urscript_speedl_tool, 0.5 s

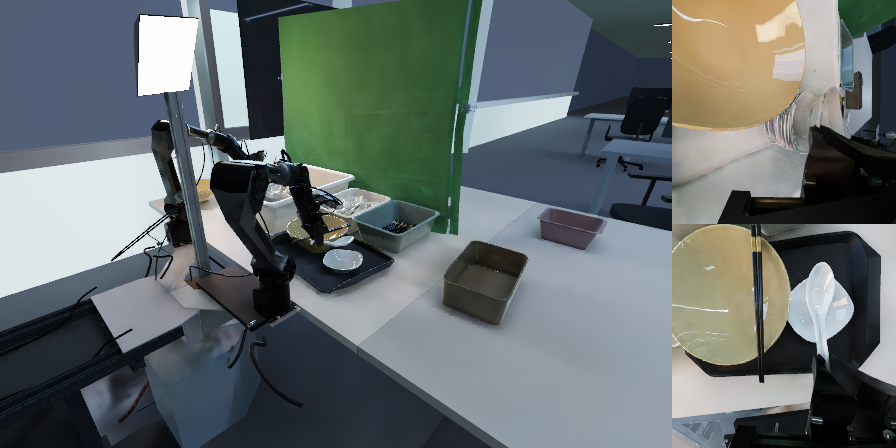R -52 446 894, 24 95 19, 58 2 -82, 14. L -291 395 1311, 70 68 -21, 50 -67 -55, 3. Camera 572, 0 40 91, 100 -1 0

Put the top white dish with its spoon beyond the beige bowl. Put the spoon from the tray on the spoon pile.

speedl(in_tool([0.000, 0.000, 0.000, -0.01, -0.01, 0.01]), a=5) # right
rq_move(255) # right
speedl(in_tool([-0.001, -0.001, 0.001, 0.00, 0.01, 0.00]), a=5) # left
rq_move(255) # left
